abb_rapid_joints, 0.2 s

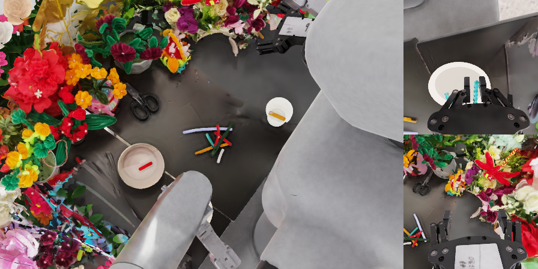R joints -57 13 1 -129 7 15 0, 268 -226 229, 82 11 -56, 15 -99 3, 70. L joints -38 38 104 -95 68 -18 -54, 186 142 21, 0 -1 -100, 20 98 -1, 13. Camera 63 261 1249, 17 -23 -96, -81 -59 0
T_ROB_R: MoveAbsJ [-57.5,13.5,1.4,-128.5,7.2,14.9,0.0], vmax, fine, tool0;
T_ROB_R: g_MoveTo 69.8;
T_ROB_L: MoveAbsJ [-37.8,37.6,104.3,-94.7,68.2,-18.0,-53.8], vmax, fine, tool0;
T_ROB_L: g_MoveTo 13.4;

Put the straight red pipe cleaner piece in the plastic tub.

T_ROB_L: MoveAbsJ [-37.9,37.6,104.2,-94.7,68.2,-18.0,-53.9], vmax, fine, tool0;
T_ROB_L: g_MoveTo 14.9;
